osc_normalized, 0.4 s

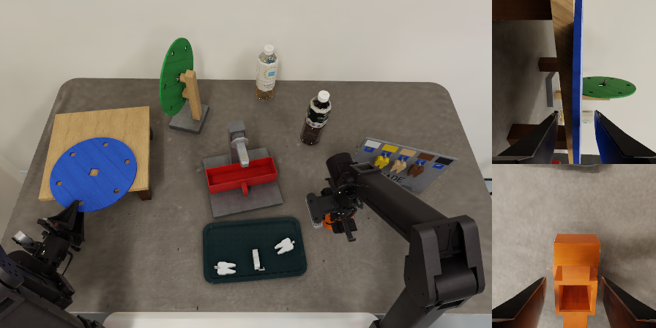R 312 -244 32, -1 0 -100, 98 17 -1, 45. L 307 408 115, 97 -22 -7, 7 -2 100, 30. Camera 1 3 873, 50 -1 -87, 0 -100 1

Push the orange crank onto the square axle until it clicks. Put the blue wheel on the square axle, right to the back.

[0.002, -0.001, -0.002, 0.012, 0.000, -0.001, 0.62, 0.000, 0.000, 0.000, 0.000, 0.000, 0.000, 1.00]
